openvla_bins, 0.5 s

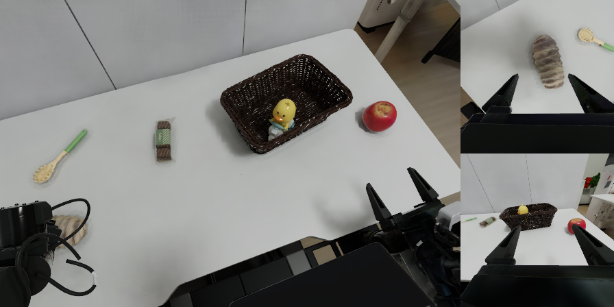R 316 54 554, -34 -88 35, 94 -29 18, 92. L -382 188 562, -50 9 86, 25 -94 25, 92. Camera 677, 0 -43 -90

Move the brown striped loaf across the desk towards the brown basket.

128 128 128 128 128 128 255 115 113 141 103 108 95 255
